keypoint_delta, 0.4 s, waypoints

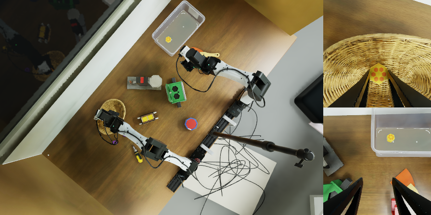R 138 1279 357, -43 82 37, 66 0 75, 57. L -331 1392 16, -43 89 13, 33 2 94, 33. Camera 1424, 0 100 6, 100 0 0

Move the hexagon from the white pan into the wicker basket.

R500500500497500496503500503 L496498505489497475510499537
